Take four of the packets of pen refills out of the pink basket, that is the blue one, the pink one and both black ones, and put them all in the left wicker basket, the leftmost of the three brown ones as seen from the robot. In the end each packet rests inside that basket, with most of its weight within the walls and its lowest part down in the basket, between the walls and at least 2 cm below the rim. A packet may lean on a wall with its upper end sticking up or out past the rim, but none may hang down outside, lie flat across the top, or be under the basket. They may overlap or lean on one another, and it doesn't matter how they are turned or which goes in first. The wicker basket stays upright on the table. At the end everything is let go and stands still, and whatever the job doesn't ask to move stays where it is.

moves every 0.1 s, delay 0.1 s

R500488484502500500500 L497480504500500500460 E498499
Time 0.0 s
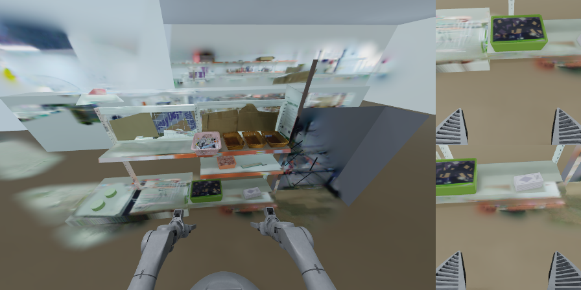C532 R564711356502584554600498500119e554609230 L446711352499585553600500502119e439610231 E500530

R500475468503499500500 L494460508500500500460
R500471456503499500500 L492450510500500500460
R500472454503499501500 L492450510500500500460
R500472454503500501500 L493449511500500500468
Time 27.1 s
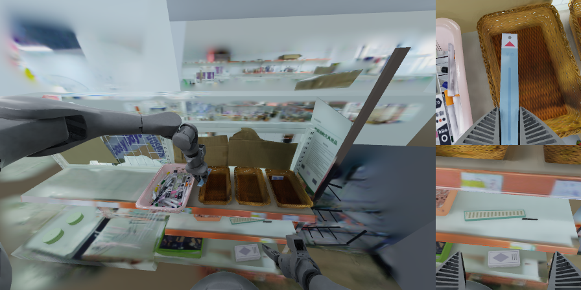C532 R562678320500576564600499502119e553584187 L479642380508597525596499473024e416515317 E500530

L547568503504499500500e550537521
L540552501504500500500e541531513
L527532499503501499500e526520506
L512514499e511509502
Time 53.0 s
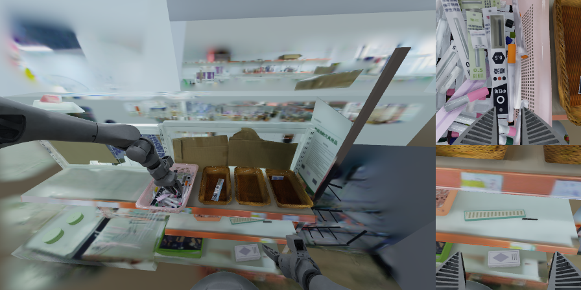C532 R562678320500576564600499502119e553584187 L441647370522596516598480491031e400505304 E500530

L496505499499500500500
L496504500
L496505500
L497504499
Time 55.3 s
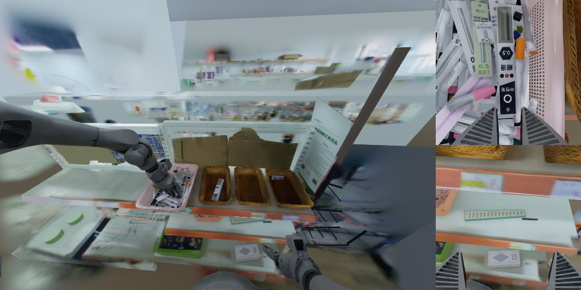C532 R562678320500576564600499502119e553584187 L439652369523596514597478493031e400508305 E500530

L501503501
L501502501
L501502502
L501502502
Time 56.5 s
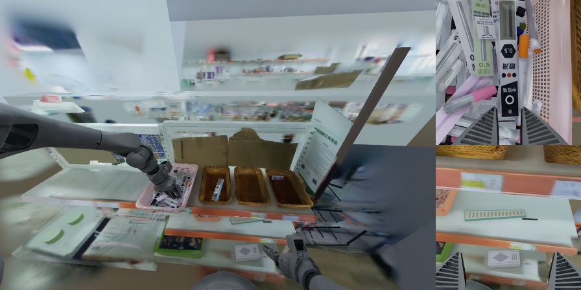C532 R562678320500576564600499502119e553584187 L439655369523596514597478493031e401510306 E500530

L501501502
L501501502
L501501502
L501502502
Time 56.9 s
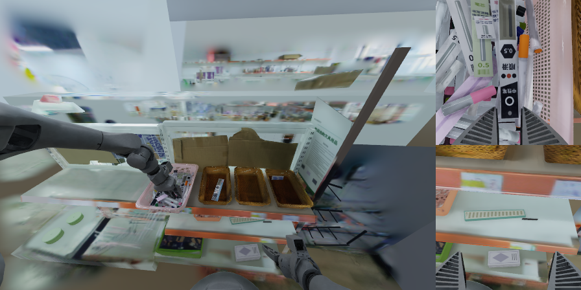C532 R562678320500576564600499502119e553584187 L439656369523596514597478493031e401510307 E500530

L502502502
L502502502
L501501502
L501501502
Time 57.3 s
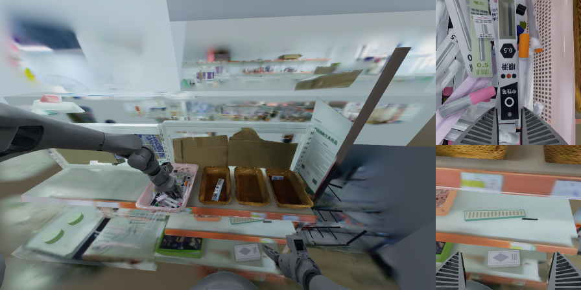C532 R562678320500576564600499502119e553584187 L440657370523596514597478493031e401511307 E500530

L501501503
L501501502
L501500502
L501499502
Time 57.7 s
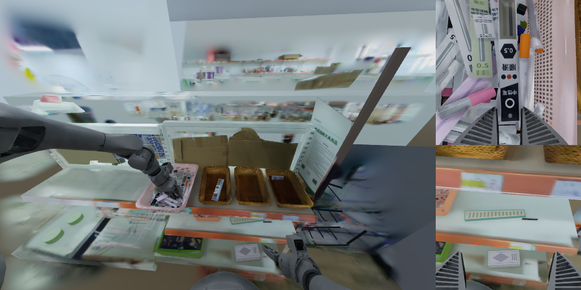C532 R562678320500576564600499502119e553584187 L440657370523596514597478493031e402511307 E500530

L501499502
hold
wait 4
L500500499500500499495
L500500499500500499495
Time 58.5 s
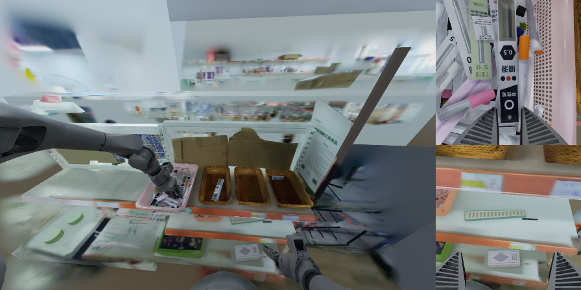C532 R562678320500576564600499502119e553584187 L440657370524596515597477493030e402511308 E500530

L499500500500500500492
L500500500500500500492
L500500499500500500495
L500500499500500500492
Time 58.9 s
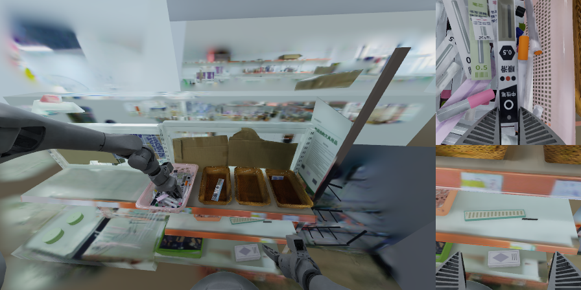C532 R562678320500576564600499502119e553584187 L440657370524596515597477493024e402511307 E500530

L500500499500500500495
L500500500500500500495
L500500500500500500506
hold
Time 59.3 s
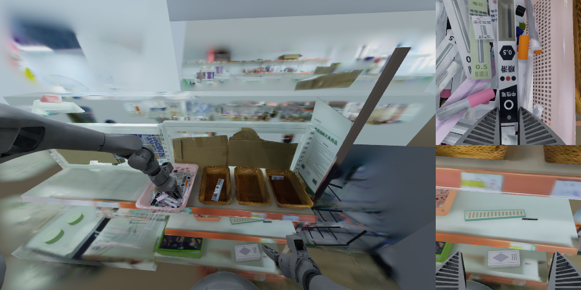C532 R562678320500576564600499502119e553584187 L440657370524596515597477493024e401511307 E500530

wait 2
L500495500
L500490500
L501482499500501501500
L502476498501503502500
L509466499502505504500
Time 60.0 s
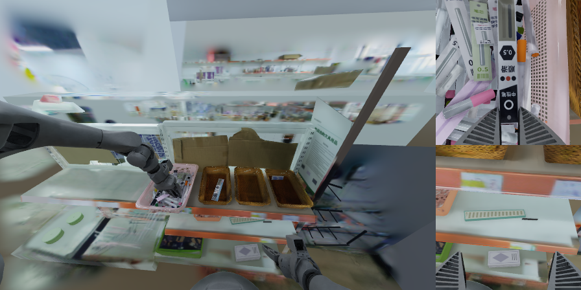C532 R562678320500576564600499502119e553584187 L440653371522596515597479492024e401508306 E500530

L513459500503506506500
L528457501504506505500
L539457502504507505500
L546461502504507506500
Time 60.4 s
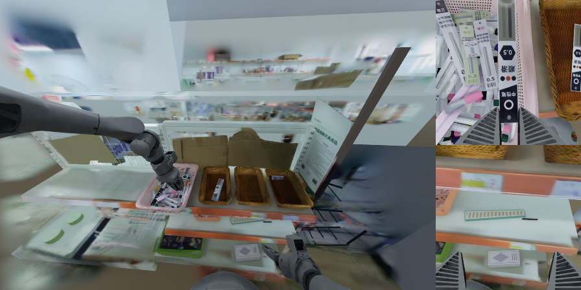C532 R562678320500576564600499502119e553584187 L446638370516597518598487483024e402499303 E500530

L547464503504507506500
L548467502504507506500
L548468502504507506500
L530481500502504503500
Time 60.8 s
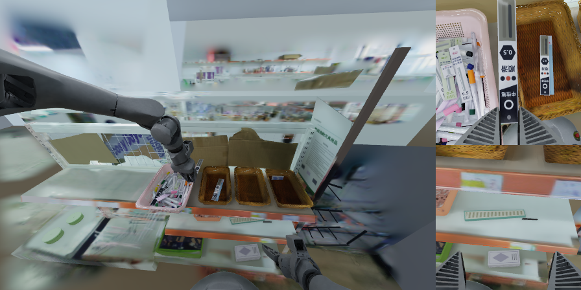C532 R562678320500576564600499502119e553584187 L467622372508597522596498473024e413490306 E500530

L511494499
L501499499
L501499499
L501500498
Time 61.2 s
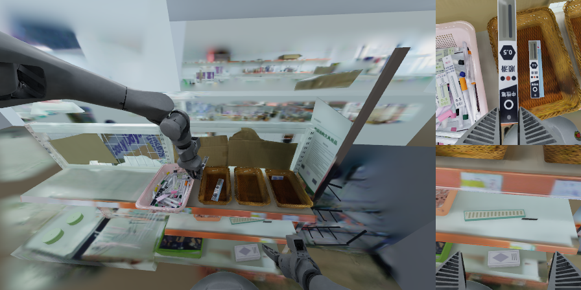C532 R562678320500576564600499502119e553584187 L469621372508597523596499471024e416487307 E500530

hold
hold
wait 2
L503508504500500501500e506505506
L511530511499499502500e521519521
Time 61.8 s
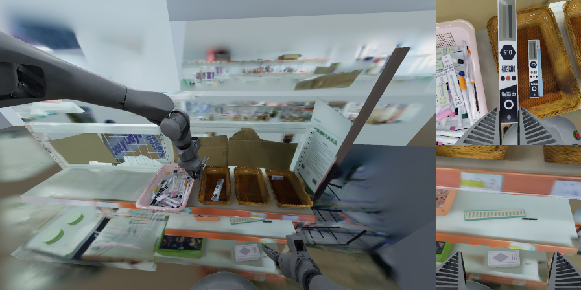C532 R562678320500576564600499502119e553584187 L470621372507597523596499472024e420490310 E500530

L524558516497498503500e539540536
L539582510495498503500e552559542
L552592496494499502500e557570536
L554584483494500500500e551566524
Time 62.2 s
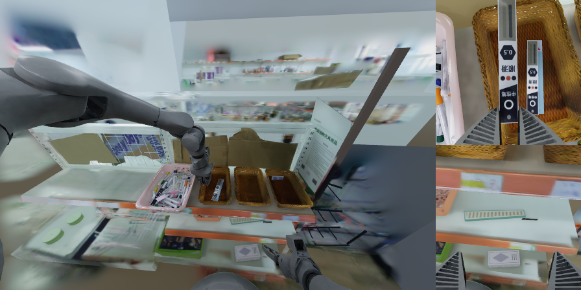C532 R562678320500576565600499502119e553584187 L483647379504598520597501475024e433504320 E500530

L540558481495500499500e534547512
L520527488e515522504
L506508495
L501502499
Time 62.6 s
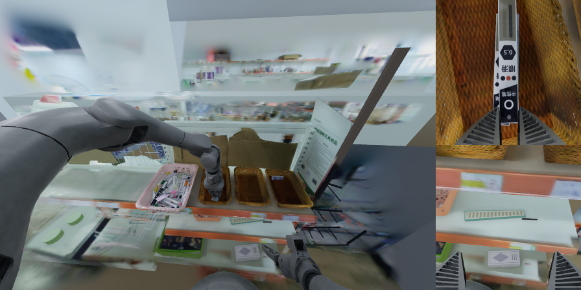C532 R562678320500576564600499502119e553584187 L493662374504599515597500475024e443518325 E500530

hold
hold
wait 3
L501500501500500500514
L501500501500500500510
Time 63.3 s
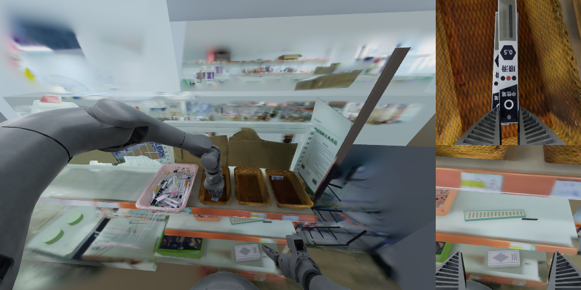C532 R562678320500576564600499502119e553584187 L493662374505599515597499475027e443518325 E500530

L500500500500500500506
hold
hold
hold
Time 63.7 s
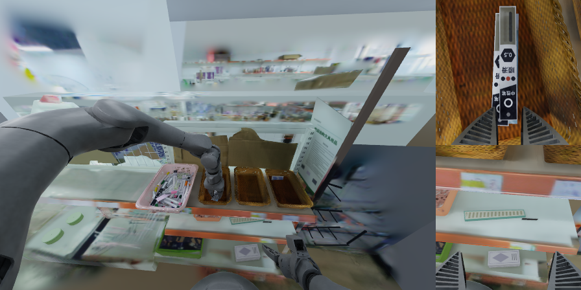C532 R562678320500576564600499502119e553584187 L493662374505599515597499475033e443518325 E500530

L500493500
L499486500
L494476500501504500500
L488470499501507500500
L474465500503512499500
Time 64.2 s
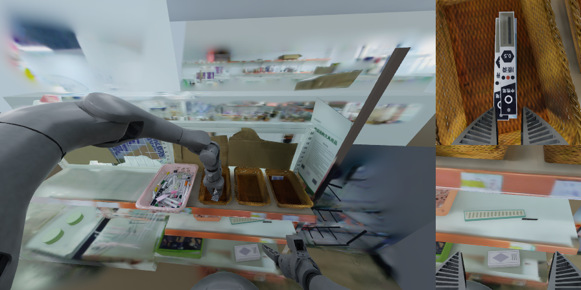C532 R562678320500576564600499502119e553584187 L493656374506599515596499472033e440514323 E500530

L462464500504515499500
L454463499503515499500
L452463499503515499500
L450465499504516499500
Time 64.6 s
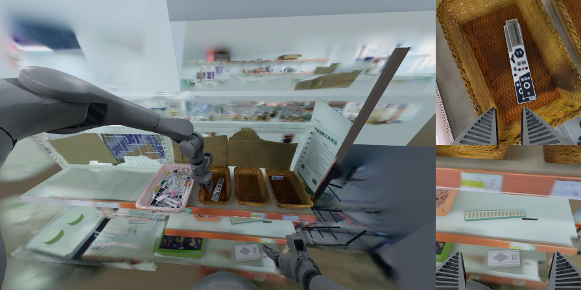C532 R562678320500576564600499502119e553584187 L476641373511598518587499450033e423501316 E500530

L450465498504516498500
L469478499502508499500
L488490500
L498499500
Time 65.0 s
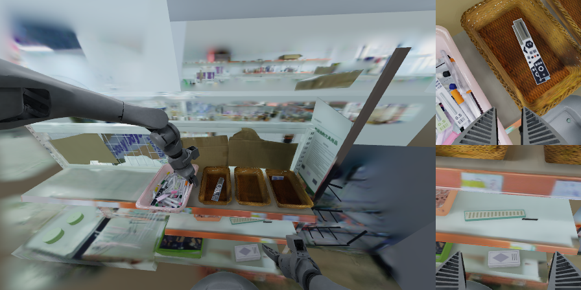C532 R562678320500576564600499502119e553584187 L464632372515597520579500439033e411496308 E500530

L498500499
L498500499
L498500499
hold
hold
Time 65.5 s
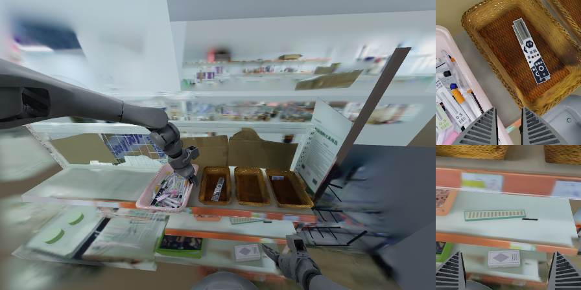C532 R562678320500576564600499502119e553584187 L464632372515597520579500439033e410496308 E500530

hold
L495502501e498501500
L483506505501501500500e494504498
L466512510501502501500e488507495
L452516512501502501500e483510493
L440522506500503502500e479513491
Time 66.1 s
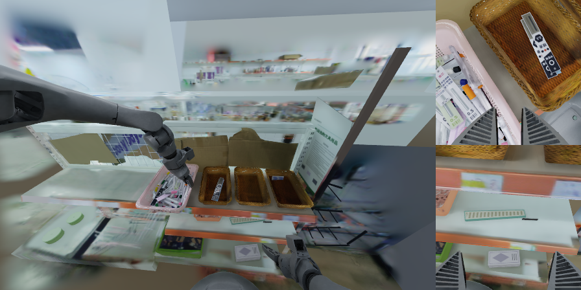C532 R562678320500576564600499502119e553584187 L455635374515597520578501437033e407497307 E500530

L434525498499503503500e478514489
L435524491497502503500e479514489
L441522487497502503500e482513489
L451518486497502503500e485511491
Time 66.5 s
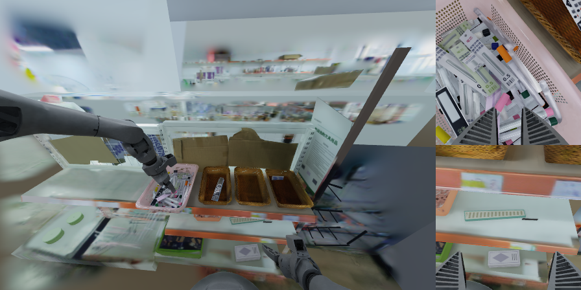C532 R562678320500576564600499502119e553584187 L429645372511598517575503433033e400502303 E500530

L471511491498502502500e491507494
L489504497e496504498
L497502498
hold
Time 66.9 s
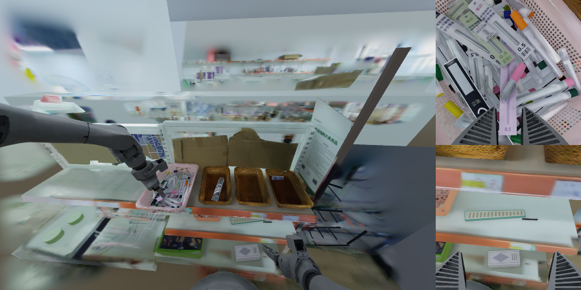C532 R562678320500576564600499502119e553584187 L418649369509599514573503432033e396504300 E500530

hold
hold
hold
hold
L500501500
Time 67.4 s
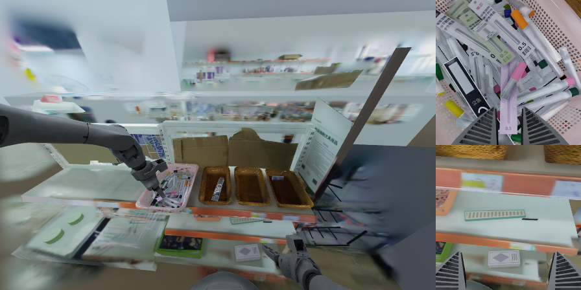C532 R562678320500576564600499502119e553584187 L418649368509599514573503432033e396505300 E500530

L500502500
L500503501
L500503502
L500503503
L501503503
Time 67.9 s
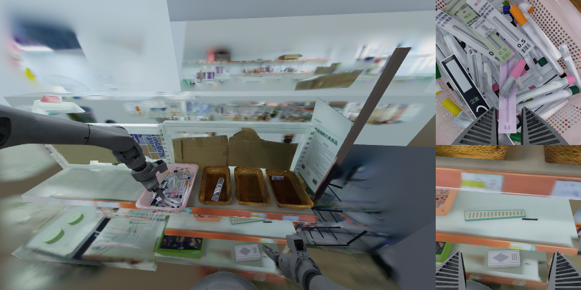C532 R562678320500576564600499502119e553584187 L418650368508599513573503432033e396505301 E500530

L501502503
L500502504
L500502504
L500502504
